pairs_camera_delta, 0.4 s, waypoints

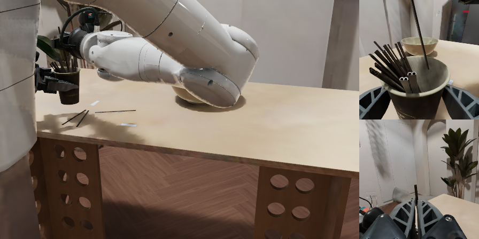R -310 -220 1090, -63 -31 71, 77 -15 62, 3. L -305 -99 1144, 88 9 47, 42 35 -84, 63. Camera 450, 0 -92 -38

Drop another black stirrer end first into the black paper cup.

R: position x=+1 y=+24 z=+6 rotation rx=-0.4 ry=-0.2 rz=+0.0 grip=-3 | L: position x=+0 y=+0 z=+0 grip=-10
